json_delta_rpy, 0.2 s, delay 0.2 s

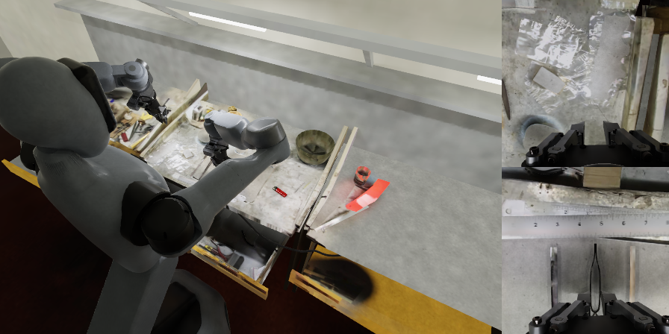R 476 20 13, -1 0 -100, -16 99 0, 13. L 482 333 179, 29 7 -95, -17 99 2, 22. Camera -191 -534 1009, 57 35 -74, 52 -85 0

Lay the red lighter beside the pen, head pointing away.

{"right": {"position": {"x": 0.4, "y": -1.4, "z": 8.1}, "rotation": {"roll": -0.1, "pitch": 0.0, "yaw": 0.1}, "grip": 0.34}, "left": {"grip": 0.27}}
